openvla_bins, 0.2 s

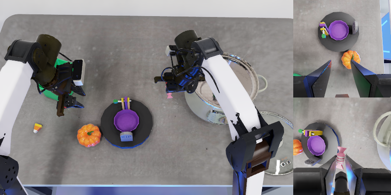R 76 -22 847, -33 40 86, 93 -2 37, 16. L -195 7 786, 41 44 80, 1 88 -48, 37. Camera 904, 1 -48 -88

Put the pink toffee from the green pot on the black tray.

111 145 132 127 128 130 0 128 128 128 128 128 128 111
